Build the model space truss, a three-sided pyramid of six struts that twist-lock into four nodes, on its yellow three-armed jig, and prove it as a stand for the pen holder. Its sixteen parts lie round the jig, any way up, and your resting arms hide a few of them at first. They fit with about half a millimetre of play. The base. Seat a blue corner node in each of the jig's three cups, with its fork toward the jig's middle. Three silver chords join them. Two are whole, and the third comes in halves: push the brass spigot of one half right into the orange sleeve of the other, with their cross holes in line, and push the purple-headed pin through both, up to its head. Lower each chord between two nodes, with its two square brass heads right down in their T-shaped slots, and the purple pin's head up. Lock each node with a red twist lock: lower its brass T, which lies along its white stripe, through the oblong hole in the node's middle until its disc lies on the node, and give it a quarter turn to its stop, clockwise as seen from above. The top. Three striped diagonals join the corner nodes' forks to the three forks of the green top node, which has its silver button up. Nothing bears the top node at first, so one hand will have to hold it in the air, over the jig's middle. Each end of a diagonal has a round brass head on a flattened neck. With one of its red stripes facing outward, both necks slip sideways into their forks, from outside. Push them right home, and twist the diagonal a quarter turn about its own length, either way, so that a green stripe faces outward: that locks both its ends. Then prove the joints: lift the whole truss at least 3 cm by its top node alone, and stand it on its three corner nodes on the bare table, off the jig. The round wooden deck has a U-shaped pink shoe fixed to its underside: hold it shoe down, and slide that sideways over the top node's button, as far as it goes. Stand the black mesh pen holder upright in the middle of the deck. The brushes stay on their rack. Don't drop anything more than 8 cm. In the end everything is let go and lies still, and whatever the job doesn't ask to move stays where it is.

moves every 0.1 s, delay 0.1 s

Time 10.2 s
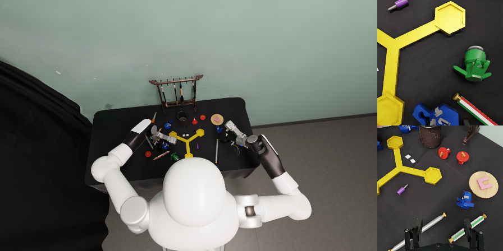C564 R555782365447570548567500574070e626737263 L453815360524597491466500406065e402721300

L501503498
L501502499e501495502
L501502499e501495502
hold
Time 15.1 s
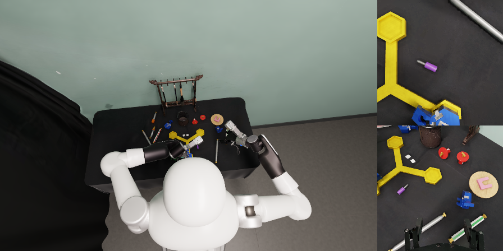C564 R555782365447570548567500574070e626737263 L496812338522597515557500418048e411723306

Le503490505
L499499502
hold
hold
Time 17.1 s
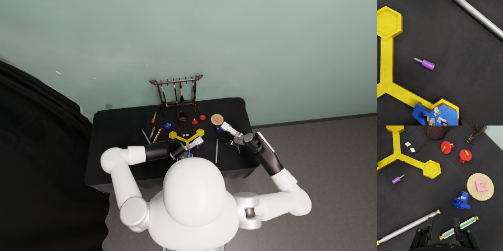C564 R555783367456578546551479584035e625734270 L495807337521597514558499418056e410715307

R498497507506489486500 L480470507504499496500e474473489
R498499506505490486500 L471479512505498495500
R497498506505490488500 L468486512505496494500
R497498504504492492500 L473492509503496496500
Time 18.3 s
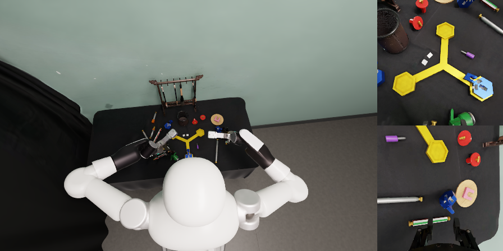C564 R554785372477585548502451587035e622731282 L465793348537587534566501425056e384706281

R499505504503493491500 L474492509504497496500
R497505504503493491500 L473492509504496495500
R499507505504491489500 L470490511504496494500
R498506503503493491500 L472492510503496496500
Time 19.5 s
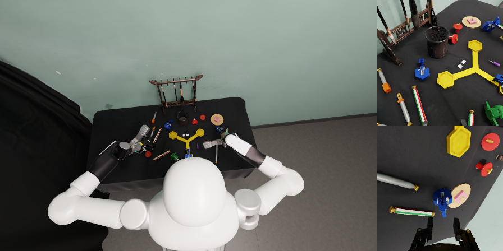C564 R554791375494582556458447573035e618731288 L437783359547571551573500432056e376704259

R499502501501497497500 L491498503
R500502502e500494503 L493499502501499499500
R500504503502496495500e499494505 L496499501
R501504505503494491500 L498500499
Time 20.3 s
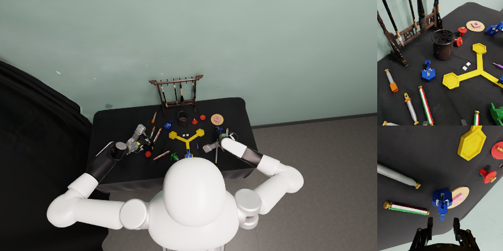C564 R553794377499580560444450565035e617730291 L435782360548570553574500433056e375704257

hold
hold
hold
R500508507
R500515512500499501500
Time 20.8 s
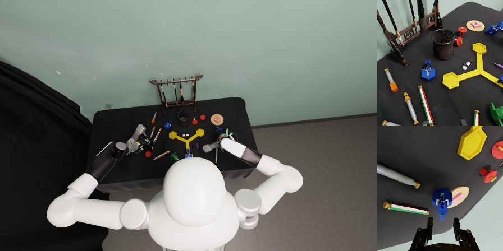C564 R553795379499579561443449565035e616731292 L435782359548570553574500433056e375704257

R500517511
R501513506
R499510505
R499509505
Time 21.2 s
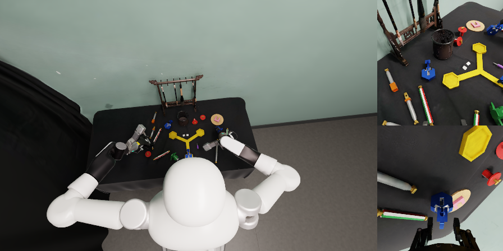C564 R553800382498579561443449565035e614733293 L435782359548570553574500433056e375704257

R500509504
R500508504
R500507504
R499507503
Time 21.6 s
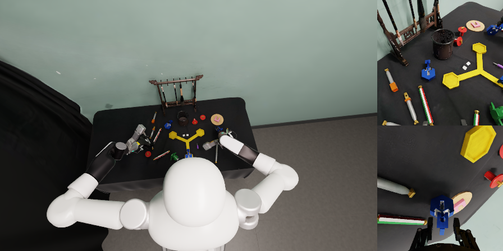C564 R553803384498580561444449565035e613734294 L435782359548570553574500433056e375704257

R500507503
R500505502
R500503500
R499502499
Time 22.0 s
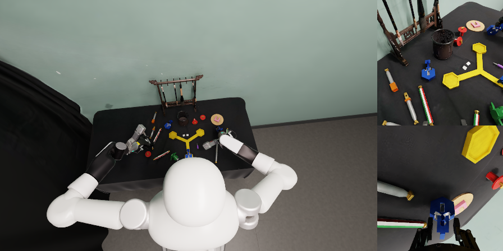C564 R553804385498580560443449565035e613735294 L435782359548570553574500433056e375704257

hold
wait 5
R500500500500500500465
R500500500500500500465
R500500500500500500478
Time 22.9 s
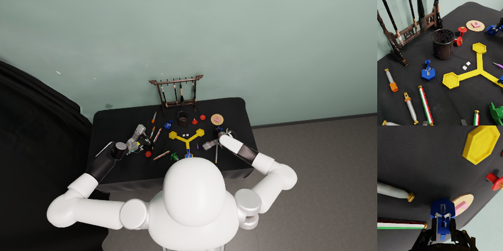C564 R553804385498580560443449565019e613735294 L435782359548570553574500433056e375704257

R500500500500500500482
R500500500500500500482
R500500500500500500482
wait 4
R496483500499501502490
R492466500498501504490
R481470503498503510490
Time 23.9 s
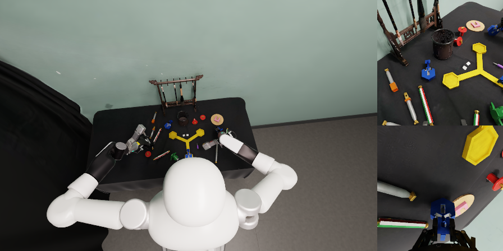C564 R552799384497581558445450567019e612734295 L435782359548570553574500433056e375704257

R472486502496505515490
R468496499494505517490
R469498499494506517490
R469498499494506517490
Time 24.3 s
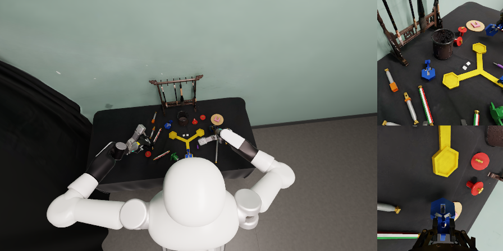C564 R538796383480584551466445576019e610736296 L435782359548570553574500433056e375704257

R468499499494505517490
R470499500494505516490
R470499499493506516490
R469499499493506517490
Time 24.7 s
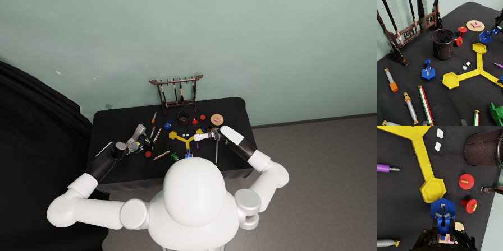C564 R527796382466582545483447583019e606741297 L435782359548570553574500433056e375704257

R468500499494505517490
R469502498494505517490
R469502497493506517490
R469503498493506517490
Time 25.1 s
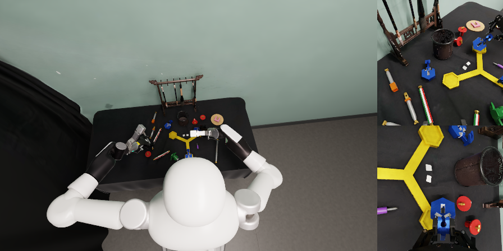C564 R512797381448575540504455589019e600748296 L435782359548570553574500433056e375704257

R468503498494505517490
R469504498493505517490
R469504498493506517490
R469504498493506517490
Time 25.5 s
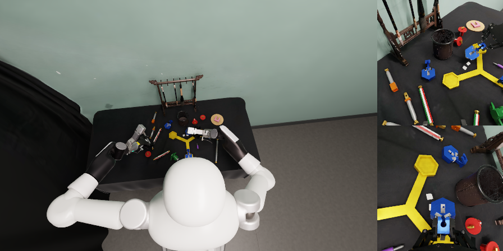C564 R499798380434565538521468592019e593756294 L435782359548570553574500433056e375704257

R468505497493505517490
R469505498493505517490
R468505497493506517490
R471505498494505515490
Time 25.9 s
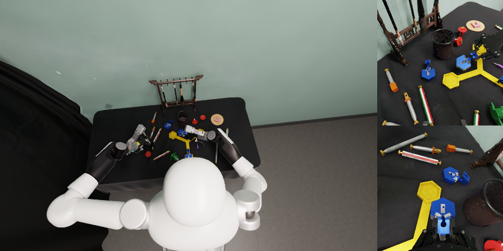C564 R486801378423551537534484593019e585763290 L435782359548570553574500433056e375704257

R475504497495504513490
R481502499496504511490
R489501499497502506490
R493503501498501504490
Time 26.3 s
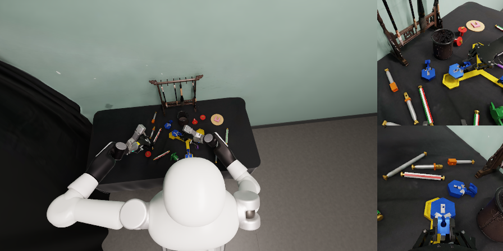C564 R479802377419544538539493592019e580766288 L435782359548570553574500433056e375704257

R494504502499501505490
R493505500499501504490
R495505500498502503490
R495503501499501504490
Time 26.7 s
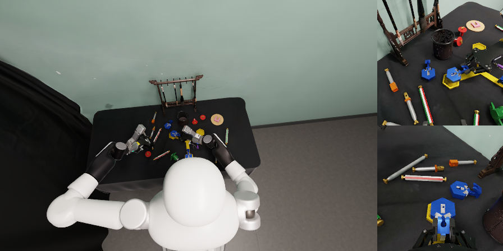C564 R477805377417541538541497591019e577767287 L435782359548570553574500433056e375704257

R495503501499501504490
R495504500499501503490
R495502500
R498500501
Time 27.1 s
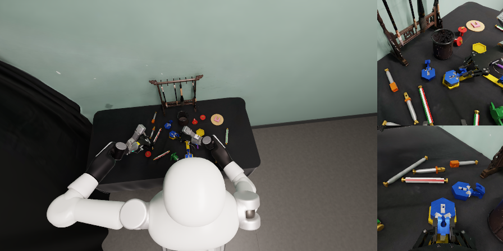C564 R475807377416539539542500591019e575768287 L435782359548570553574500433056e375704257

R499498501
R500498501
R500498501
R500498501
R500498501
hold
R501499501499501501490
R501500502
hold
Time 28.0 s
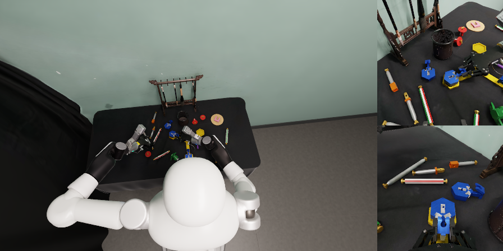C564 R475806378416538539543501591019e575768287 L435782359548570553574500433056e375704257

R500502500
R500503500
R500504499
R500504499
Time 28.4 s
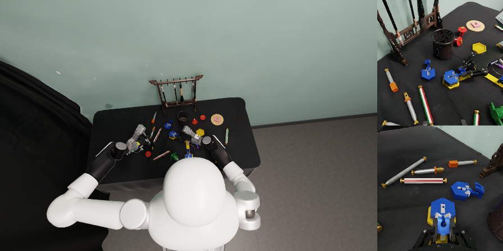C564 R475807378416538539543501590019e574768287 L435782359548570553574500433056e375704257

R500505499
R500504499
R500503498
R500503498
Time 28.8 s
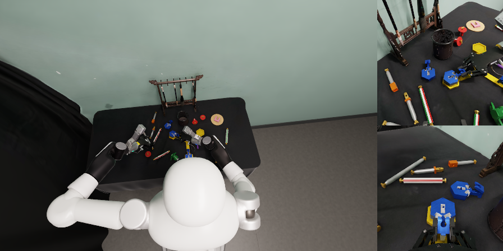C564 R475807378416537539543500590019e574769287 L435782359548570553574500433056e375704257

R500503498
R500503498
R500503498
R500503499
R500503499
R500503499
R500502499
R500502499
R500502499
R500502499
R500502499
R500502499
R500502499
R500502499
R501502498
R502502497
R501502497
R499498499
R499499501
R499499501
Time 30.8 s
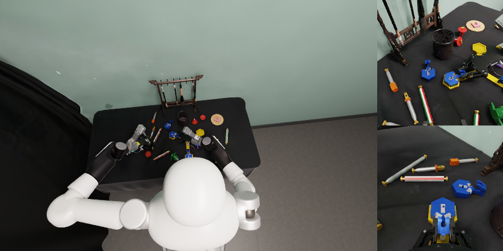C564 R475808377416538539543501590019e575769286 L435782359548570553574500433056e375705258

R500498501
R502498501
R502499501
R501498500
hold
R500498501
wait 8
R500499501501499500514 L506500508500493500508
R500499501501499500509 L512500515500486500508
R510489496500500500506 L518499514500486500506
R520478491 L517499512499488500500
R519479492 L513499509499492499500
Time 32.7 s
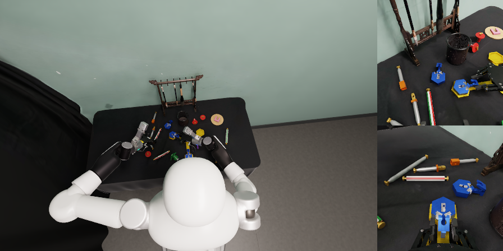C564 R480804375416539539542501591027e579768284 L439782366534571562588500452064e377705264

R523485494500501499500 L513499509500492499500
R529486493499503498500 L512500511501489500500
R532487495499503497500 L515500510500491500500
R532488494498503496500 L514502510500491500500
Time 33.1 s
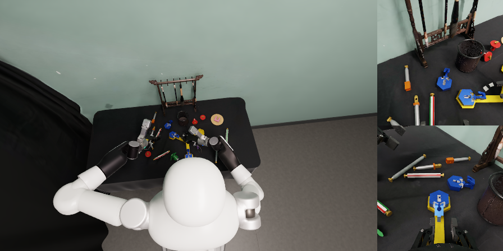C564 R490799373419542540545501589027e587767280 L442783370525571566593500464064e379706270

R534488495497504496500 L513502512500490500500
R535489496498504496500 L514504510500491499500
R535490496498504496500 L513505512500490500500
R535489495498504496500 L512508511500489500500
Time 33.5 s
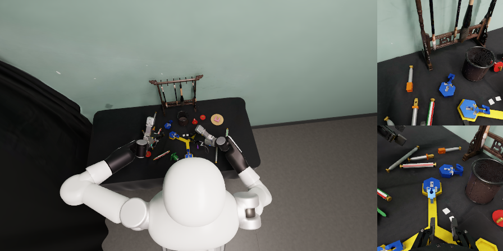C564 R506795371425550543551502586027e597764276 L446785376513571570598500482064e383709280

R534489495498504496500 L514507511500490500500
R534489496498504496500 L512511511500490500500
R535489496498504496500 L513511512500490499500e518517521
R535490496498504496500 L513513510499490499500e519518520
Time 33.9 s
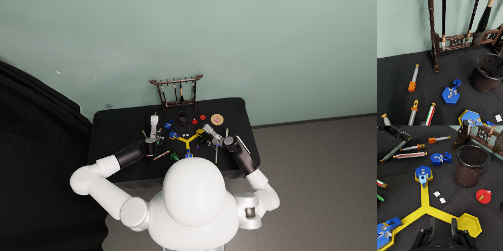C564 R518792370430555545555502583027e605761272 L449788380503570571600500496064e389713289

R534490495498504496500 L513515511500490500500
R534489495498504496500 L513516512500490500500
R534489495498504495500 L513516511500490499500
R534490495497504495500 L513516511500489500500
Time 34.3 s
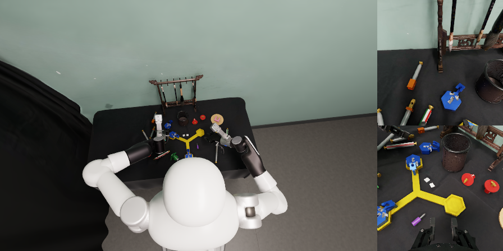C564 R534788368438562547561502579027e613755268 L453795385490570570599500515064e399720298

R534489494497503496500 L513517510499489500500
R532490496498503496500 L514516510500491499500
R520493498499502497500 L508510507500494499500
R515494497499502498500 L507508505499495500500
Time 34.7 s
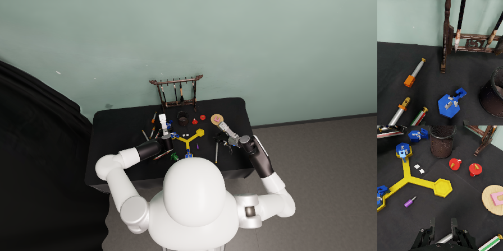C564 R545785366443567547565501576027e618749265 L456801389482571568596500526064e408725303

R515494497 L505507506500494500500
R516495498500501498500e510487495 L507507505500495500500
R513496498499501498500e509487497 L505507504500496500500
R510496499 L505505504500497499500
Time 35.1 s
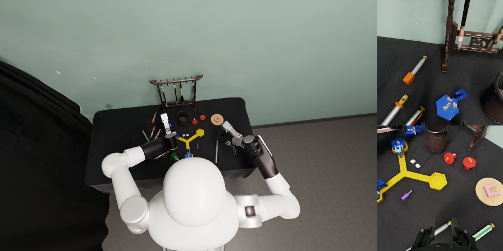C564 R550783365445569547566501575027e620746264 L458803391477570567595500532064e412727305

R508496499500501499500 L504504502500497500500
R507496499 L503503502e509496506
R506496499500501499500 L504503503500498500500e509494506
R506497499 L502501505
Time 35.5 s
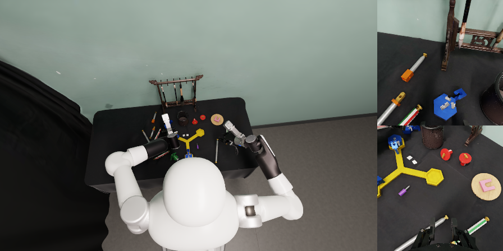C564 R554782365447570548567500574027e622744263 L459805392475571566593500536064e416727307

R506497499 L503501503500498500500
R503498500 L502501501
hold
hold
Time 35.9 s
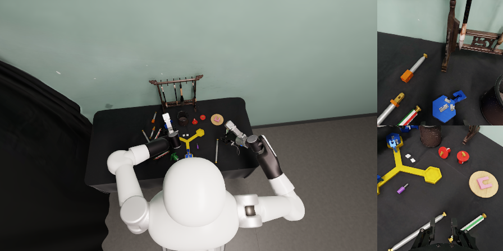C564 R555782365448570548567500574027e623743262 L460805392474571566593500537064e418727308

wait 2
L498507507
L496513513
L495514512
L497510507
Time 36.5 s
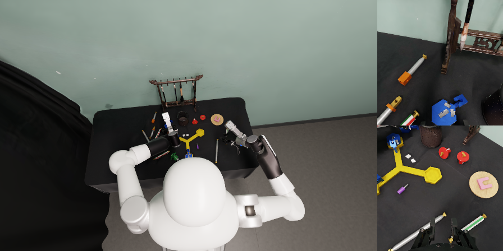C564 R555782365447570548567500574027e623743262 L458809396474571566593499538064e420729308

L498509506
L498508506
L498507505
L498507504
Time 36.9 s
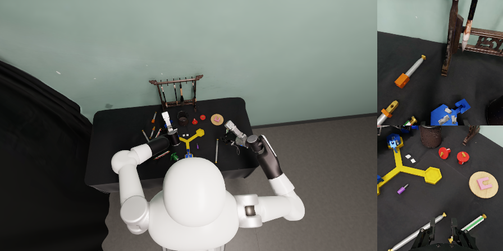C564 R555782365447570548567500574027e623743262 L457812399474571566593499538064e422730309

L499507504
L498506504
L499506504
L499504502
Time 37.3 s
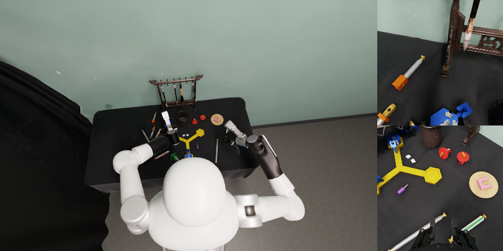C564 R555782365447570548567500574027e623743262 L456814401474571566593499538064e423731309

L500502499
hold
hold
L500501499500501500460
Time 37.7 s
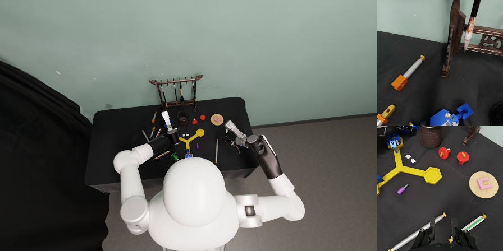C564 R555782365447570548567500574027e623743262 L456814401474571566593499538064e424731309

L500501499500501500460
L500500500500500500460
L500500500500500500460
L500500500500500500460
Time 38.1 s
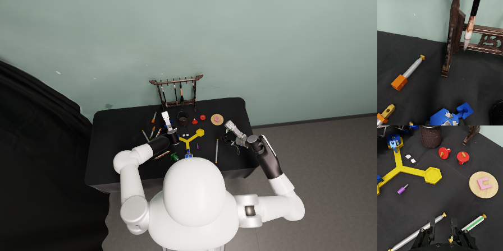C564 R555782365447570548567500574027e623743262 L457814401474571566593499537048e423731309

L500500500500500500460
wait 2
L502481498500502500490
L504461496500505500490
L511459494501512500490
